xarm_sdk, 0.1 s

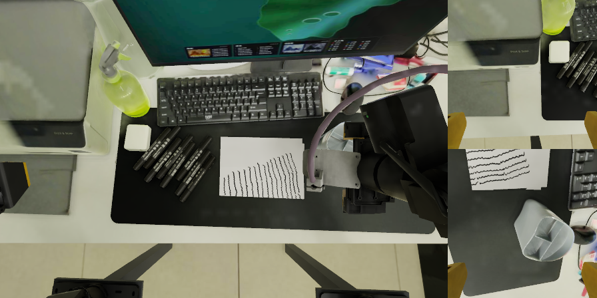R 304 -206 208, 21 -1 -98, 98 2 21, 89. L 271 351 315, 47 1 -88, 0 -100 -1, 94. Camera 240 7 672, 19 2 -98, 3 -100 -2
right.set_servo_cartesian([304.2, -205.8, 207.9, 168.0, 0.7, 91.1])
right.set_gripper_position(808)
left.set_servo_cartesian([270.8, 351.3, 315.0, -179.4, -28.2, -0.5])
left.set_gripper_position(850)

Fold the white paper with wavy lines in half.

right.set_servo_cartesian([299.3, -211.2, 211.8, 167.1, 1.7, 90.8])
right.set_gripper_position(812)
left.set_servo_cartesian([271.0, 351.3, 315.2, -179.4, -28.3, -0.5])
